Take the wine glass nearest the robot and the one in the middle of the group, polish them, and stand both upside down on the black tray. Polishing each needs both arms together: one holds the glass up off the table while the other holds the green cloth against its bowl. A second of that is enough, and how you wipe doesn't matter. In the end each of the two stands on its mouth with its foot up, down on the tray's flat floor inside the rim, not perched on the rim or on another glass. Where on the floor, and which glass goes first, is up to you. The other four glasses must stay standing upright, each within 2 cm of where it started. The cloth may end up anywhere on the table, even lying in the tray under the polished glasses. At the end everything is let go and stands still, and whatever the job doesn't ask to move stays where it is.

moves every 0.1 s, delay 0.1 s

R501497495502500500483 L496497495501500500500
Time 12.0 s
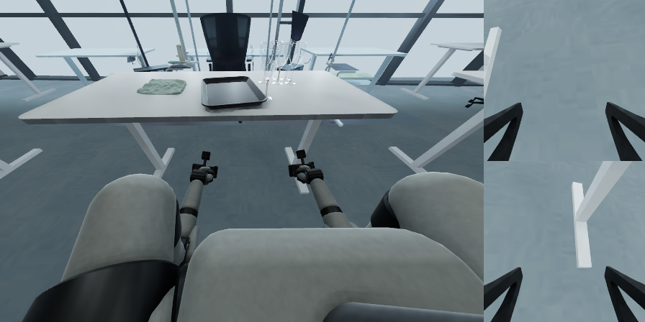C547 R585658384515564575598478499089e572608265 L446660384489566574598518499089e453608265

R500494490503499501483 L493494489502499499500
R502488474507499502491 L483487475504498498500
R507485461510499503500 L475484462505498496500
R508483449513498503500 L470481452506499496500
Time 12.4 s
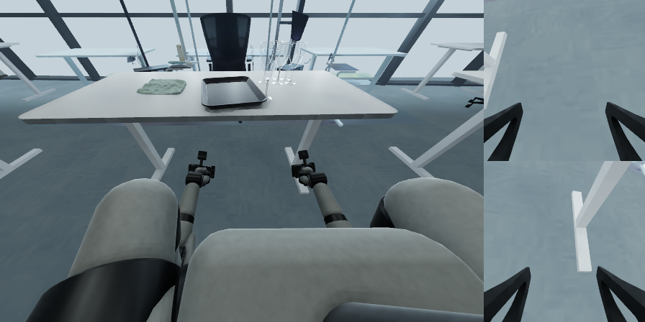C547 R585651377513555582598480497071e573610253 L439652377489560579599516502089e451610255

R506483443513497504500e496508427 L470480448507499496500
R505477448514497505500e491503433 L471473453509499495500e500504444
R505474455515497506500 L472466459511499495500e505501451
R505470465515497506500 L474455469514499495500
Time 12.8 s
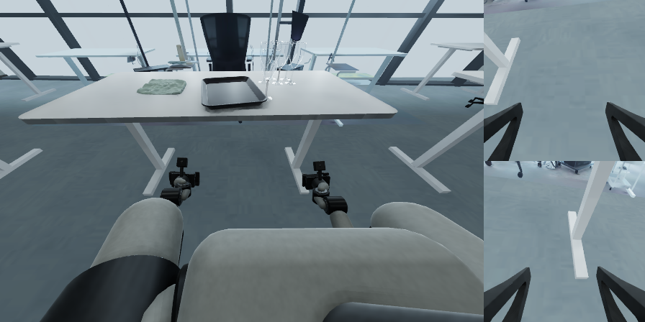C547 R589641357509536593599486496071e571612229 L425640359489550586599510506089e449612236

R507466472516497505500 L477450477515499495500
R506463479516497506500 L479451484515500495500
R508461483516497506500 L482454488515500495500
R507465487515497506500 L488469492510500497500
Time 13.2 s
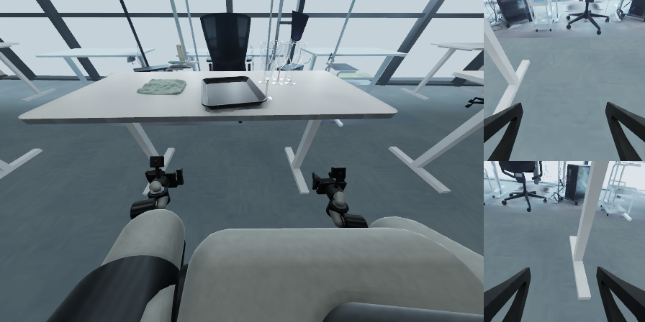C547 R593625348504514599600494497071e568611217 L415619352491531594600503509089e451611226

R507468489513498505500 L493480495507500498500
R504477492509498504500 L499490498503501498500
R502484495506498503500 L500496498
R500493498503499502500 L503499500
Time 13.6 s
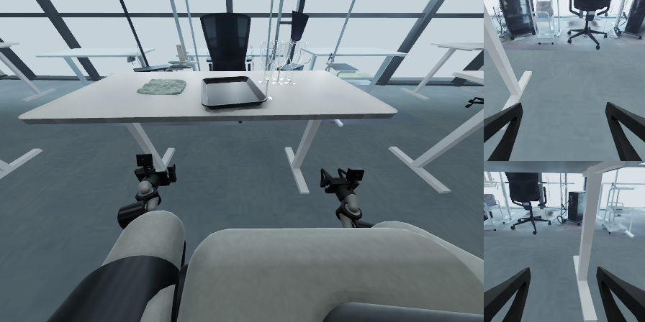C547 R596616345502502600600498498071e566610214 L412614350491527596600502509089e453612225

R499496499 Le496498497
R498498500 Le496498497
R498498500
R499498500
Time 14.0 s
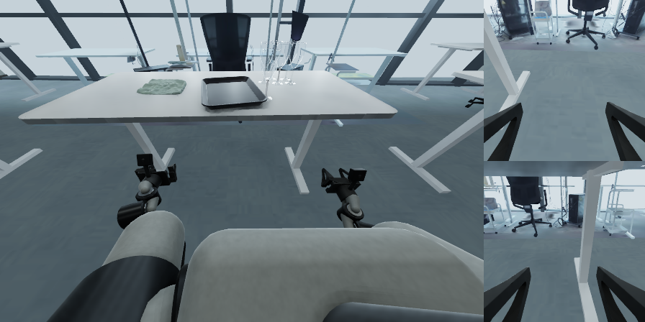C547 R596615345502500600600499498071e565610214 L413614350492527596600501508089e452611225

R499498500
R498498500
R498498500
hold
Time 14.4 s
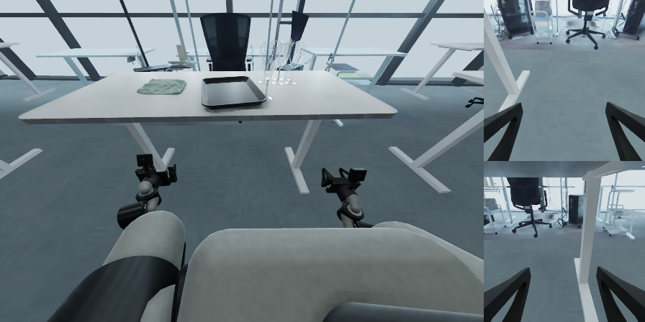C547 R596615345501500600600499499071e565610214 L413614350492527596600500509089e452611225

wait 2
R500493500e500493500 L499493499e501493499
R500486500e500486500 L499486499e501486499
R500480500e500480500 L499480500e501481500
R500478500e500479500 L500478501e500479500
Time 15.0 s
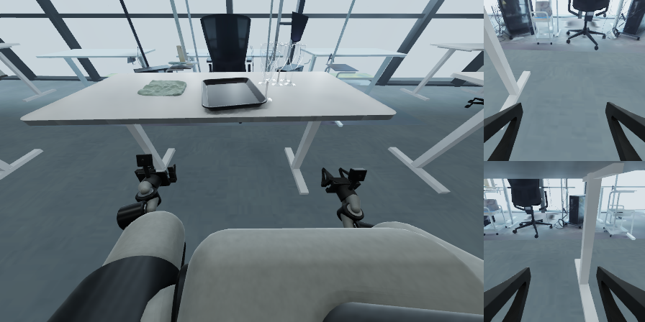C546 R599610347500500600600500500071e569606216 L416610351490527596600500510089e456607226

R500478500e500478500 L500478501e500478500
R500479500e500478500 L501477501e501479500
R500478500e500478500 L501477501e501479500
R500479500e500478500 L501478501e500479500
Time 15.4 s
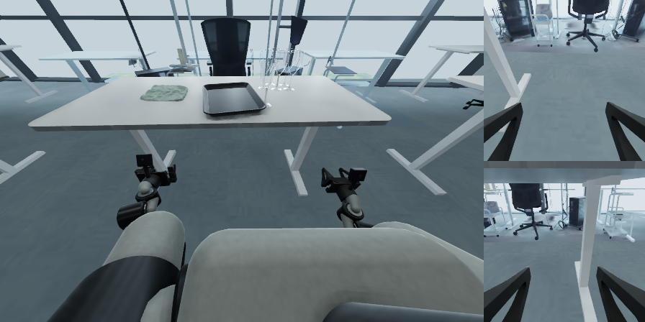C546 R599611347499500600600500501071e571606215 L416610348490527596599500511089e458607224

R500479500e500478500 L500478501e500478500
R501479500e500478500 L501478500e501479500
R501479500e500478500 L501477501e501479500
R500479500e500478500 L501478501e500479500
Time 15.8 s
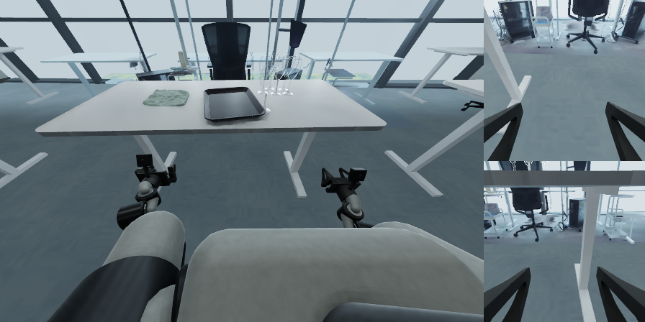C546 R599609347500499600600500500071e569605215 L416609351491527596600500510089e456606226

R500479500e500478500 L500479500e500479500
R500479500e500478500 L500479500e501479500
R500479500e500478500 L501478501e501479500
R501479500e500478500 L500478501e500478500
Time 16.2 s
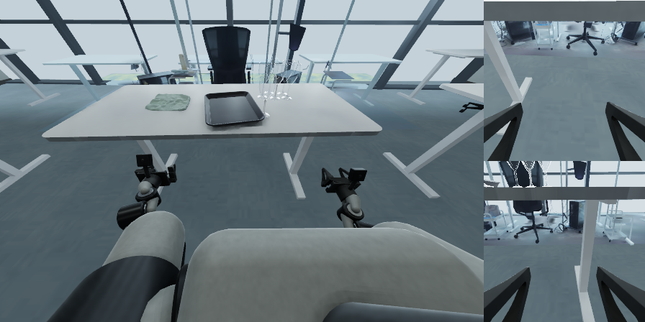C546 R595613349499499600600500501071e567609217 L413613351490527596599500510089e454609226

R501479500e500478500 L501478501e500479500
R501479500e500478500 L501477501e501479500
R500479500e500478500 L501478500e501479500
R500479500e500478500 L501478501e500479500
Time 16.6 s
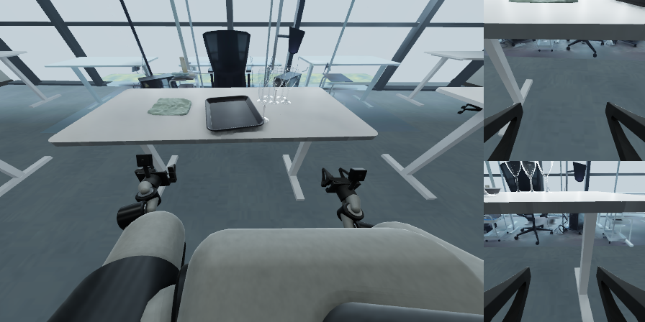C545 R597607349500499600600500500071e568603217 L414607352491526596600500510089e454604227

R501479500e500478500 L500479501e500479500
R500479500e500478500 L500478500e501479500
R500479500e500478500 L501478501e501479500
R501479500e500478500 L500478501e500479500
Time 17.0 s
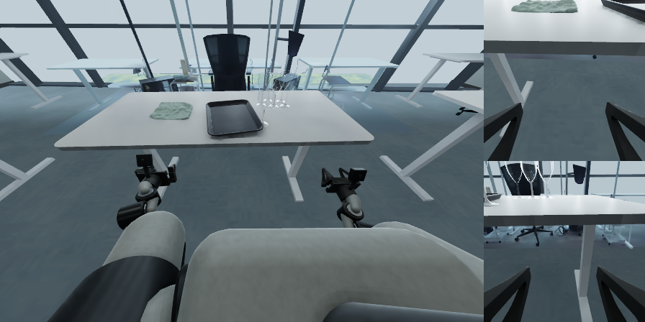C546 R597609348499499600600500501071e569605216 L415609350490526596599500511089e456606225

R501479500e500478500 L501478501e500479500
R500479500e500478500 L501477501e501479500
R500479500e500478500 L501478501e501479500
R500479500e500478500 L501478501e500479500
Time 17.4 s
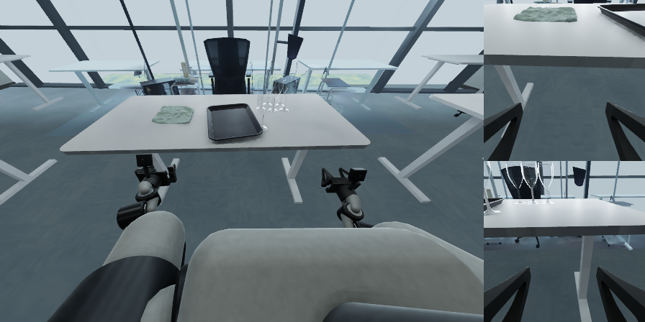C546 R597612346500499600600500500071e568607215 L414611350491526596600500510089e454608225

R500479500e500478500 L501478501e500479500
R501479500e500478500 L500478500e501479500
R501479500e500478500 L500478501e501479500
R500479500e500478500 L500478501e500479500
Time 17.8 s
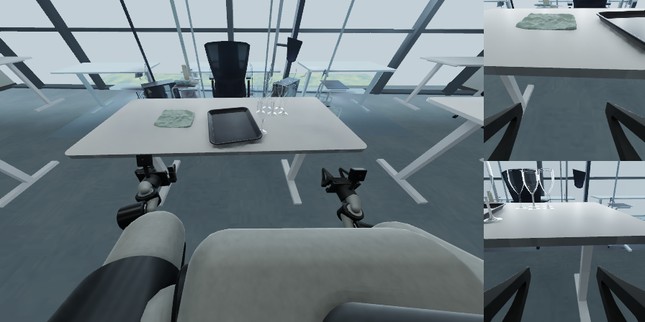C546 R600610344500499600600500500071e571605212 L417609347490526596600500510089e457606222

R500479500e500478500 L501478501e500478500
R500479500e500478500 L501478500e501479500
R500479500e500478500 L501478501e501479500
R501479500e500478500 L500479501e500479500
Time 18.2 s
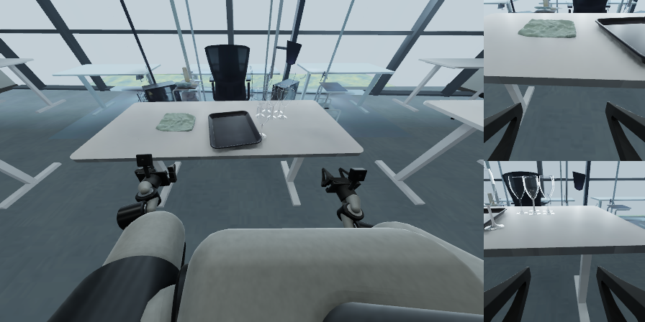C546 R601611350500499600600500500071e572607218 L418611353490526596600500510089e458607228

R501479500e500478500 L501478501e500479500
R500479500e500478500 L501477501e501479500
R500479500e500478500 L501478501e501479500
R501482500e500481500 L501481500e500481500
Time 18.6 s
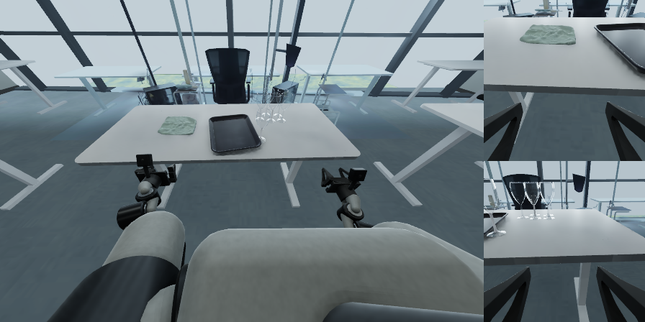C546 R596610347500499600600500500071e567607216 L413610350490526596600500510089e453608225

R501489500e500488500 L501488501e500489500
R501497500e500494500 L500495501e501494500
Re500495500 Le502496500
R502501500e500495500 Le502496500
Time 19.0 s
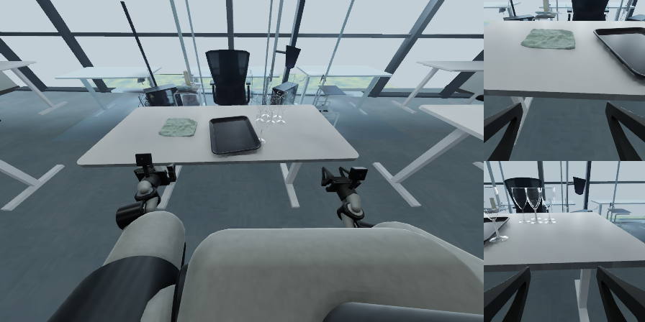C546 R596612347500499600600500500071e566609216 L413612351491526596600500509089e453610226

R502501500e500495500 Le502496500
R502501500
R501500500
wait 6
B504502500
B509505500
B513507500
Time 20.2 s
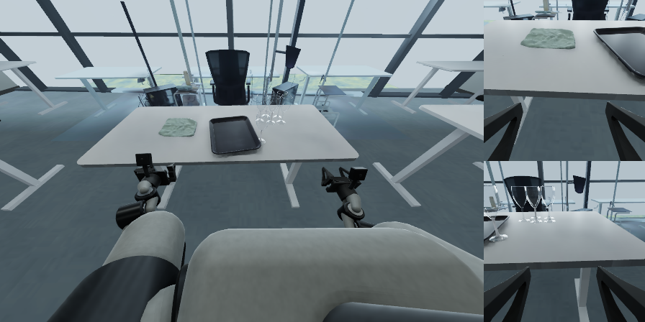C546 R596613347500499600600500500071e566609216 L413612351491526596600500509089e452610227

B517508501
B518508500
B518508500
B518509500
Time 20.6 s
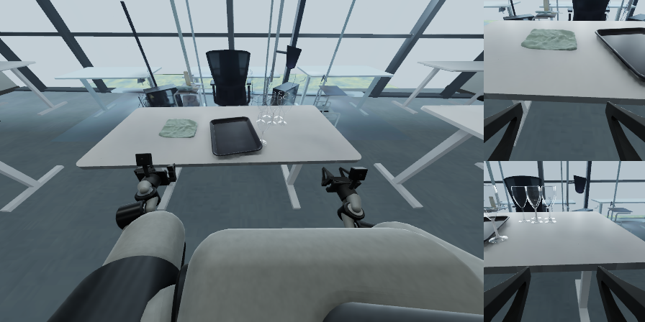C546 R596611348499499600600500501071e568608217 L414611352490526596600500510089e454609227

B518509500
B518509500
B518509500
B518508500
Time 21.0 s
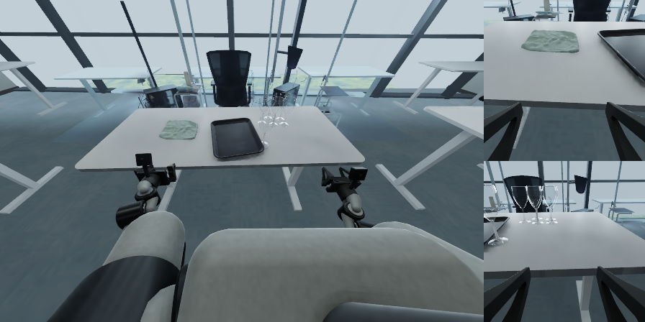C546 R596611348501499600600500499071e566607217 L414610354492526596600500509089e452608228

B518508500
B518508500
B518509500
B518509500
